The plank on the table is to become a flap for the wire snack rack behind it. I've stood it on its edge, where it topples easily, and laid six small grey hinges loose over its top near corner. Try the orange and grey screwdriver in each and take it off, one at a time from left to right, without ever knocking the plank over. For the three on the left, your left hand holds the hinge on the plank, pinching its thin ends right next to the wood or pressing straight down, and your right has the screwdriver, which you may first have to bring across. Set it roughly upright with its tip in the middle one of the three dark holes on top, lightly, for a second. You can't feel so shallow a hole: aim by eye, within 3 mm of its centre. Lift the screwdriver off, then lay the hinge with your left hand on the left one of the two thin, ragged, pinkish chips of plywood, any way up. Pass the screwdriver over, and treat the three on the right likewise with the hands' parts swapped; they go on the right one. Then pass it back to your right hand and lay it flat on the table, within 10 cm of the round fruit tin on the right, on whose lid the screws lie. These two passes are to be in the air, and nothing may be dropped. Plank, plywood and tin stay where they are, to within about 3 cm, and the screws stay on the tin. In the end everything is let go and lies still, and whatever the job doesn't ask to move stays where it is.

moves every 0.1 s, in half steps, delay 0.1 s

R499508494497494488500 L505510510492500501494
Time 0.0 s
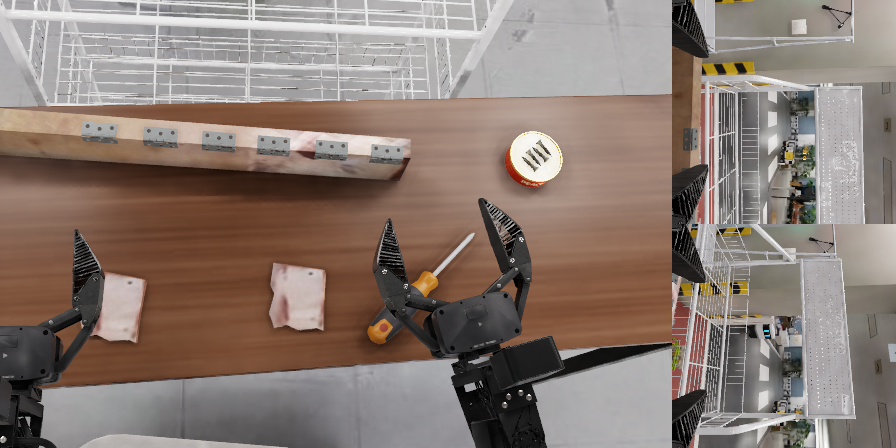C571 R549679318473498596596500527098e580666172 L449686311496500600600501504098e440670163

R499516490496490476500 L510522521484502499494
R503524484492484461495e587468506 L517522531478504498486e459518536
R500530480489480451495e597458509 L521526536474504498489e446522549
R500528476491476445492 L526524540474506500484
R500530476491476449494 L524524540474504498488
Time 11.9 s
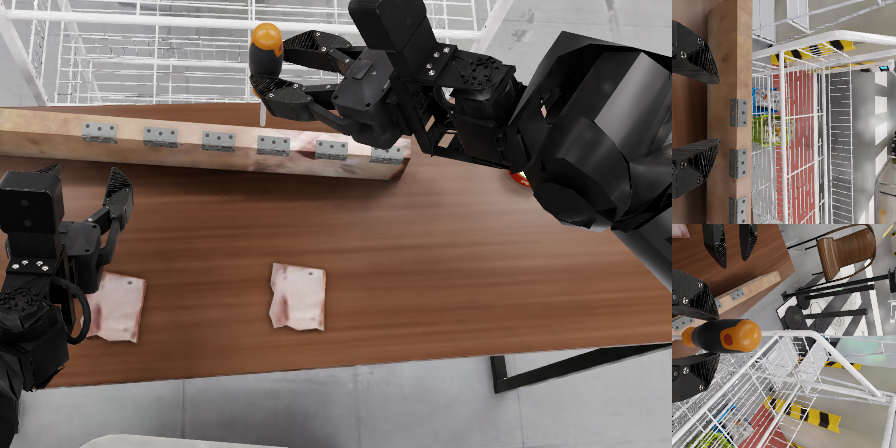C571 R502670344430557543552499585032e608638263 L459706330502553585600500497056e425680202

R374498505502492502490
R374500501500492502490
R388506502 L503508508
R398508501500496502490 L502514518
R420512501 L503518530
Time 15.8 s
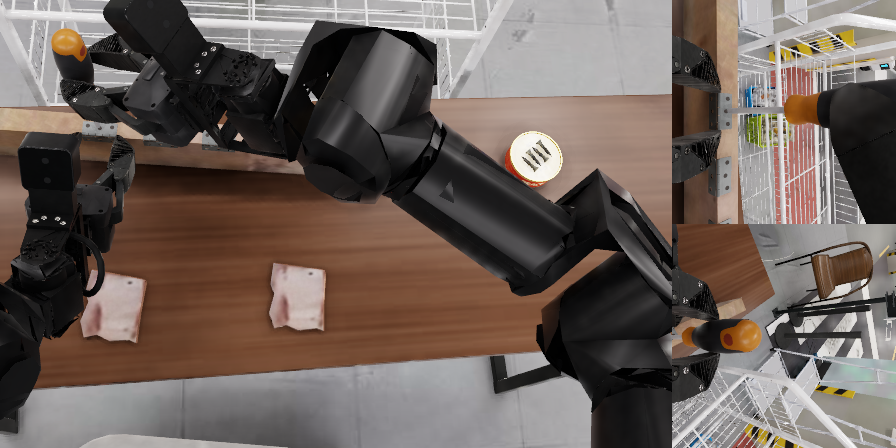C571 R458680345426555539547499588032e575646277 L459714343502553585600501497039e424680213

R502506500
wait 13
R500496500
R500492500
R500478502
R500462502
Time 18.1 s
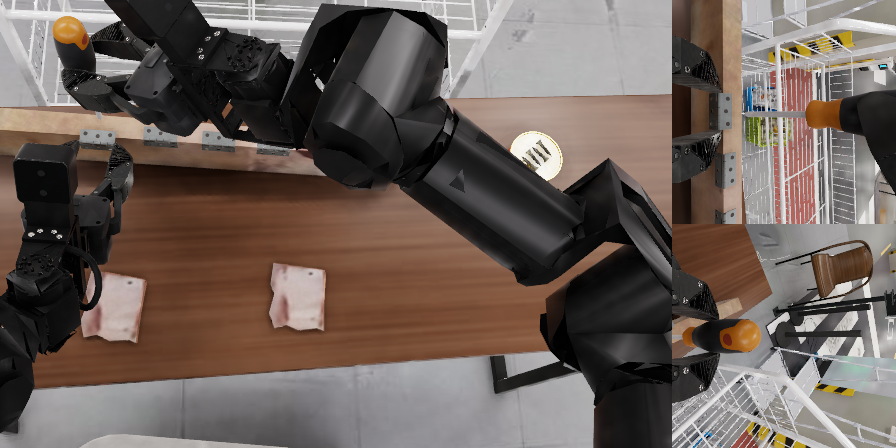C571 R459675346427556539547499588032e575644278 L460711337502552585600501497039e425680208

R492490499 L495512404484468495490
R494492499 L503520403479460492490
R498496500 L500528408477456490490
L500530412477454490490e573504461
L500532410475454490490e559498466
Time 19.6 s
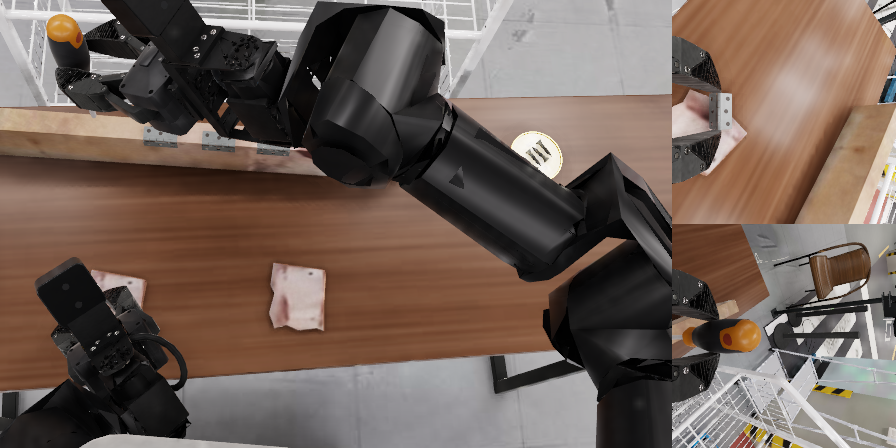C571 R458673345426555539547499588032e576643279 L458728295462579549580501560039e447682187

hold
hold
R514500499500502500490 L500500502500500500514
R528500499500506500490 L500500502500500500511
R546500498500508500490 L500500500500500500509
R556500495500510500490 Le473502511
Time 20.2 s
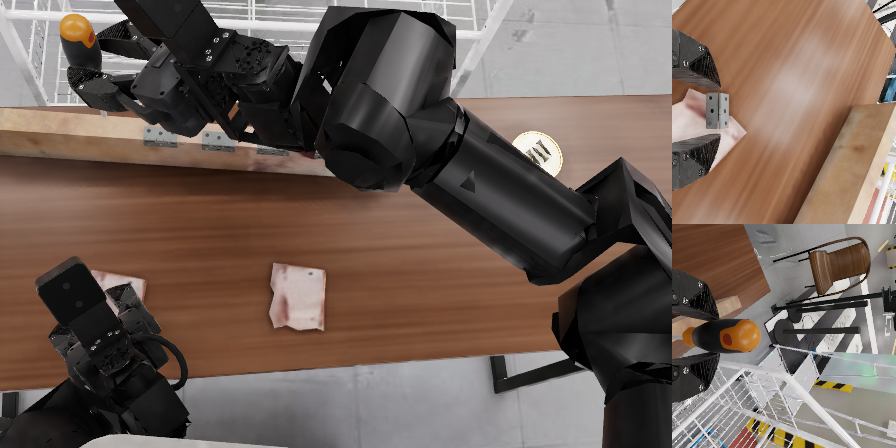C571 R462673345428555541549499587032e578643278 L458728295462579549580501560048e446682188

R558502495500512500490 L502486496e473502511
R554502493500510500490 L504470496
R542502494500506500490 L522456520506514499500
R532500497500506500490 L532452547510526501500
R514500497 L537454577516538505500
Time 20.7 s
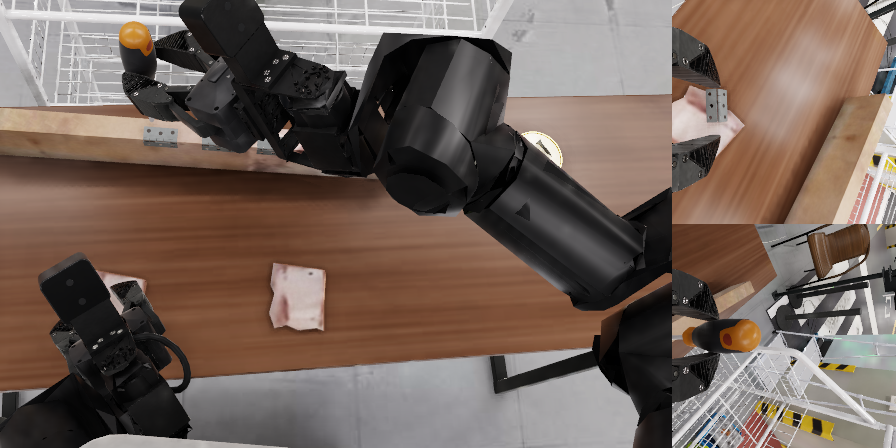C571 R475674345432555548557499582032e587646273 L460723297465578553584500555049e442682191

R504500496 L545460592519548506500
L543464597519550506500
L543464597519548506500
L539466593519546506500
L538468589519544506500e435476580
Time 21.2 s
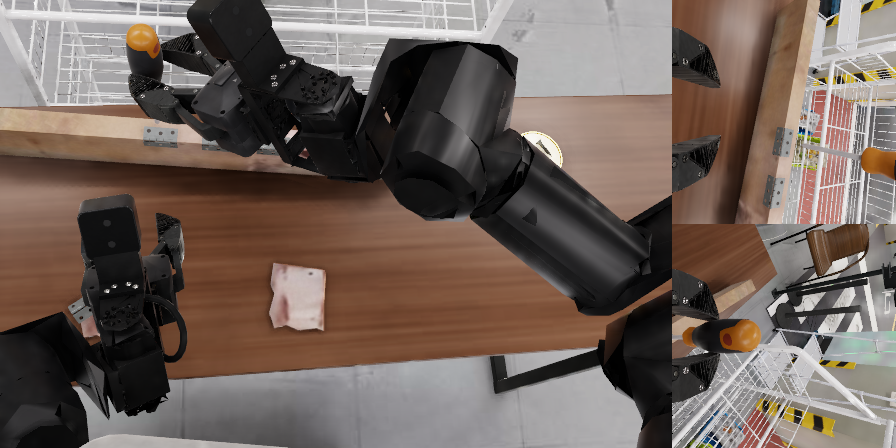C571 R476674345432555548557499582032e588646272 L472713320490566574599498515049e430682208

L521482576519528506505
L508496568518514504505
L506510544512506501500
L499512532510500501500
L499508516
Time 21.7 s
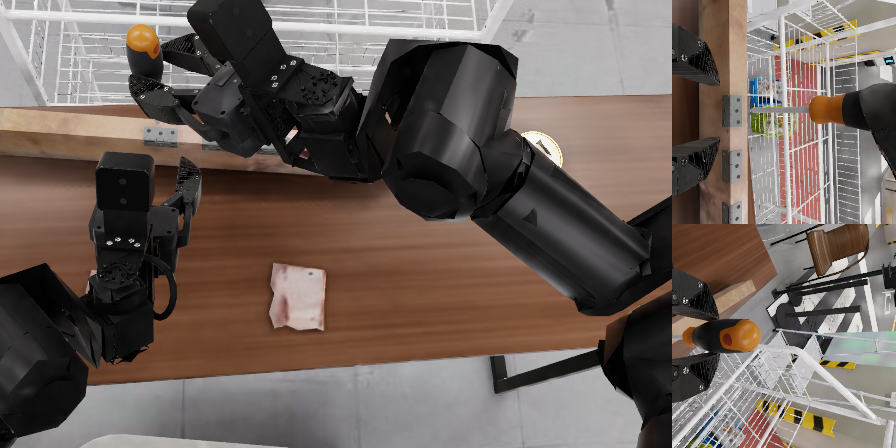C571 R476674344432555548557499582032e588646272 L477710337502554584600501497053e422679219

L500506502
hold
hold
R500508500 L499504510
R502516500 L500510520
R500522500 L500512524500500500493
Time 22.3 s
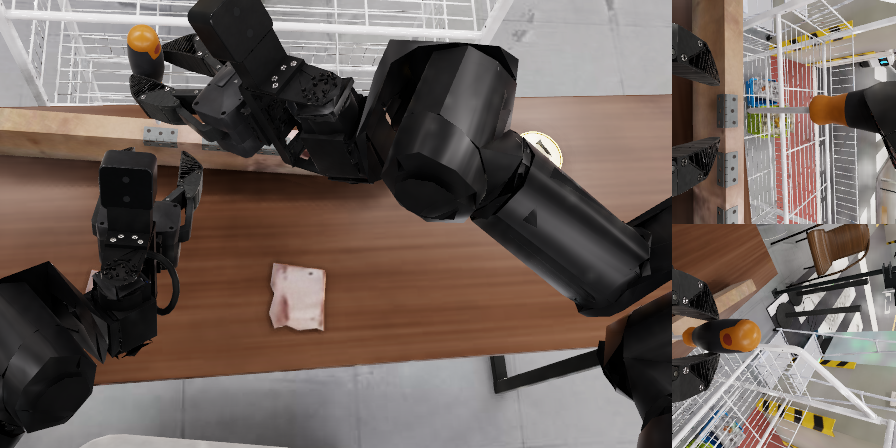C571 R476675345432555548557499582032e589646272 L477712339502553585600501497053e422679220

R500524500 L500512520498500500493
R500514500 L499506510500500500475
R500506500 L498502504500500498479
L498502500500500498484
L498504498500500500490
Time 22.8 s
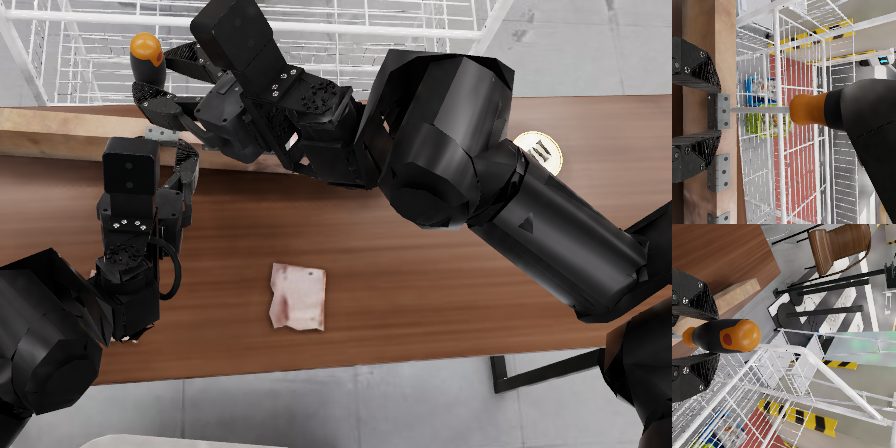C571 R476678344432555548557499582032e589647271 L478713342503553585600501496039e423678222

L496504498500500500490
L496504498498500500490
L498504498
hold
hold
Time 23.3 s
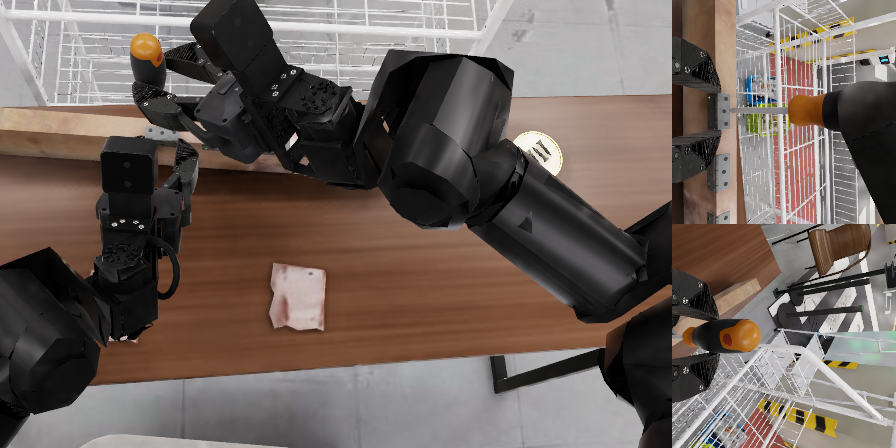C571 R476678345432555548557499582032e589647271 L478713342503553585600500496039e423678222

hold
R500506500
R502510500
R502514498
R504514500
R502512500
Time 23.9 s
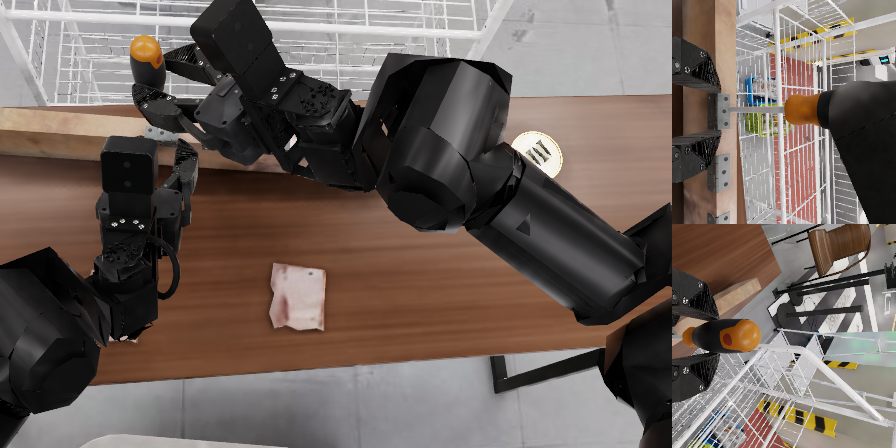C571 R476679345432555548557499582032e589648271 L477713342503553585600500496039e423678222

R502512500
R502508498
R502504498
hold
hold
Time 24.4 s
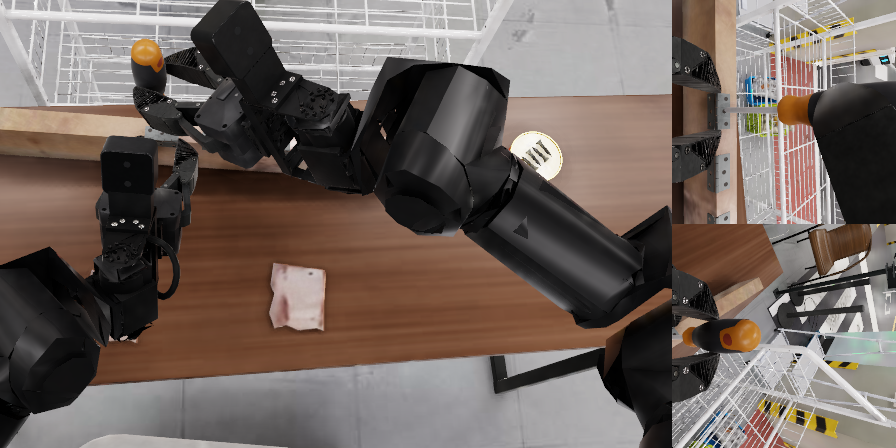C571 R476680345432555548557499582032e589648270 L477713342503553585600500496039e423678222

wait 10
R500498500
R500492500
R500478500
R498462502
R496456504 L499492492
R494460505 L499484484
R494476501 L498480458
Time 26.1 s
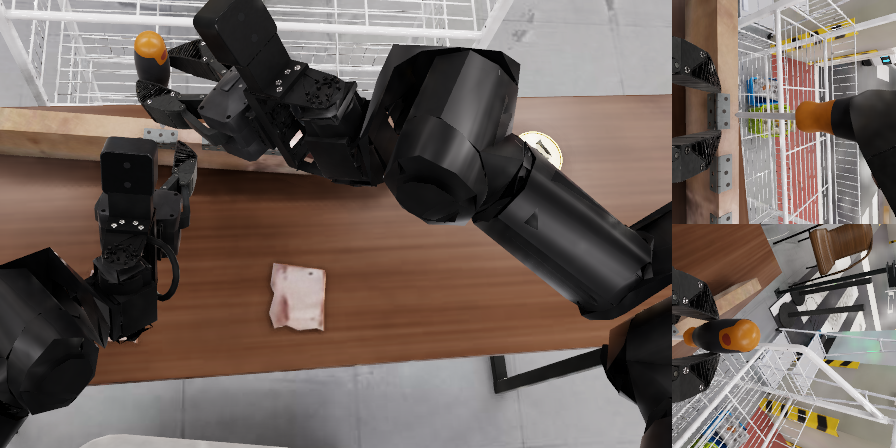C571 R477676344433556548558499582032e589647271 L477713341503554584600501496039e423678221

R494484503 L501476440504498498490
R494490501 L497490422496484496490
R494490501 L494502416487470493490
R494490501 L497512420483460489490
R494490501 L489518427481454490490
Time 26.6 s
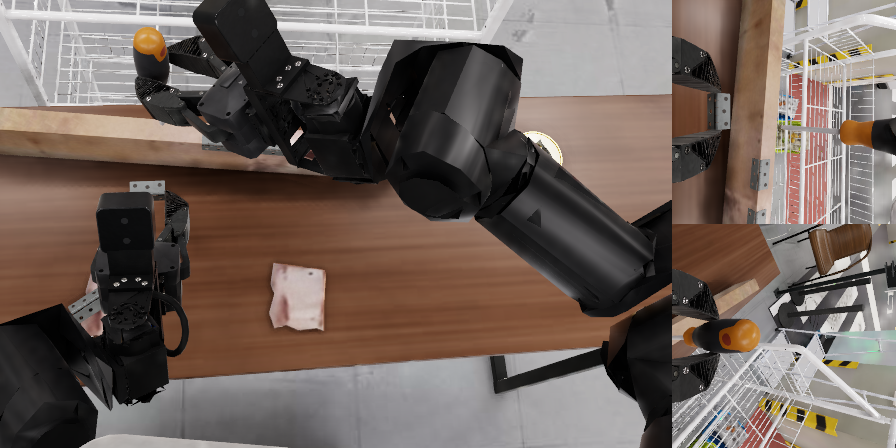C571 R477675344433556548558499582032e589646272 L474713323490560580599501512039e426681210

R496492500 L491520428479454488490
R496496500 L488520431479454488490
R498496502 L486522433481454490490
L486524435481456490490
L492530457487470493490
